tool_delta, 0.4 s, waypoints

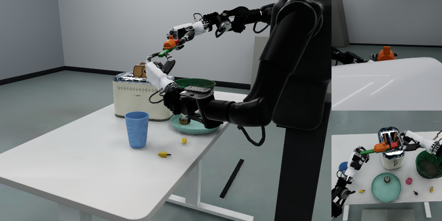R 39 125 1260, -37 8 -93, -93 -1 37, 25, tips -45 122 184, -47 169 202, -49 123 148, -68 130 137, -88 137 128. L -12 153 1124, 23 -78 58, -94 -2 34, 14, tips 37 116 189, 39 168 200, 43 125 148, 65 130 141, 85 134 133. Camera 403, 0 31 95, 100 0 0

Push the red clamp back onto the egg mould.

R498500512500500500475t500499500 L500500500500500500486t500500500i500499500
